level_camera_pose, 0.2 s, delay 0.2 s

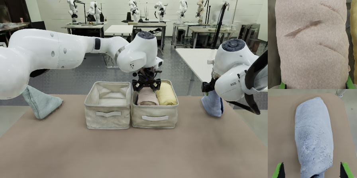R 424 414 706, 26 83 49, 96 -20 -17, 79. L 70 437 733, 7 94 32, 100 -6 -3, 69. Camera 556, 0 49 87, 100 -1 0
R606604427526583549596480483079 L518609433507594532600494497069

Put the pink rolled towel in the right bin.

R606604427526583550596480483080 L517609433507594532600494497029
